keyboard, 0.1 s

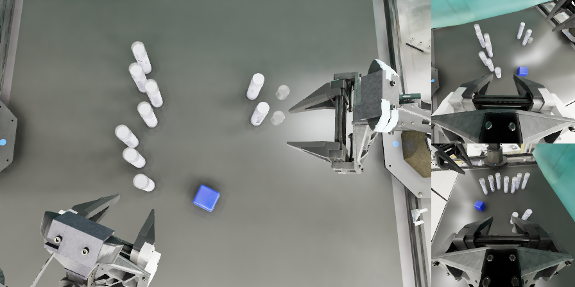R 155 526 143, -85 52 8, 10 0 99, 49. L -110 521 6, 31 65 70, 92 -2 -39, 52. Camera 677, 4 98 21, 100 -4 0

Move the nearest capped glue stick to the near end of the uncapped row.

L> a1 f10 w3 q2
